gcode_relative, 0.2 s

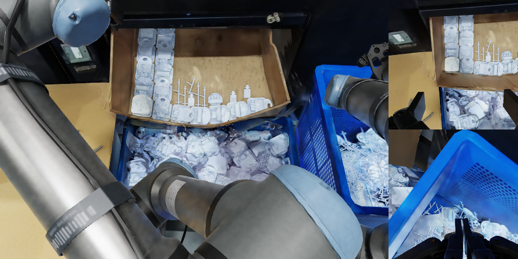R 451 -453 199, 49 0 -87, 49 -83 28, 3. L 374 281 485, 52 3 -86, 1 -100 -3, 88. Camera -146 22 856, 55 5 -83, 5 -100 -3

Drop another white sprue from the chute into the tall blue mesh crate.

T1 G91 G1 X-3.5 Y-19.3 Z-20.7 A0.0 B0.0 C0.0 S0.4
